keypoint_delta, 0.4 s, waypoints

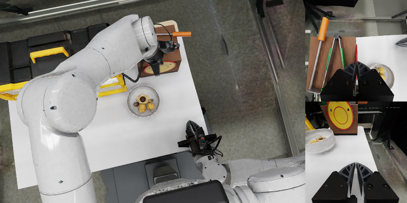R 153 991 100, -19 57 80, 98 3 22, 4. L 27 861 321, 28 96 6, 18 0 -98, 3. Camera 1025, 0 98 20, 100 0 0

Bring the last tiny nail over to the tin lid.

R502446589446460496432477494 L500500500499500504501500496
